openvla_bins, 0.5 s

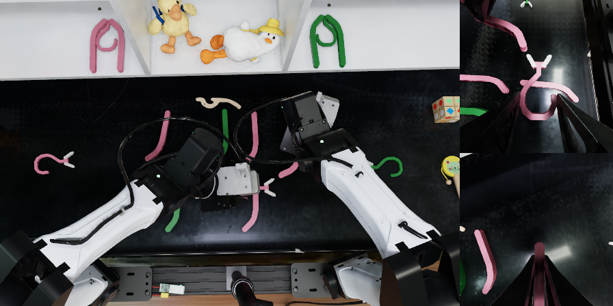R 169 -36 847, 14 -17 98, 94 32 -7, 11. L 25 74 812, 68 16 71, 5 97 -26, 46. Camera 891, 1 -24 -97

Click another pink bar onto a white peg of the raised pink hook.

128 128 128 128 128 128 0 128 128 128 128 128 128 0
